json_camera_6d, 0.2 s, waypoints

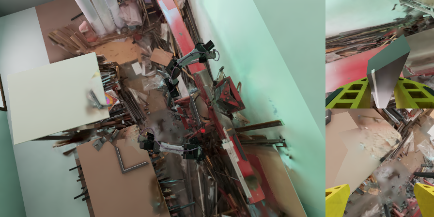R -153 265 1290, -49 -10 87, 39 -91 12, 86. L 353 -429 1302, 36 -5 93, 11 99 1, 27. Camera 1397, 0 -18 -98
{"right": {"position": [-0.153, 0.265, 1.290], "rotation": [-0.782, -0.397, -0.481, 0.391, -0.913, 0.117], "gripper": 0.086}, "left": {"position": [0.353, -0.429, 1.302], "rotation": [0.927, -0.094, -0.363, 0.106, 0.994, 0.014], "gripper": 0.027}}

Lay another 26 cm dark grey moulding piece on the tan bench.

{"right": {"position": [-0.121, 0.228, 1.273], "rotation": [-0.725, -0.502, -0.471, 0.532, -0.843, 0.079], "gripper": 0.086}, "left": {"position": [0.351, -0.414, 1.279], "rotation": [0.874, -0.227, -0.431, 0.220, 0.973, -0.066], "gripper": 0.000}}
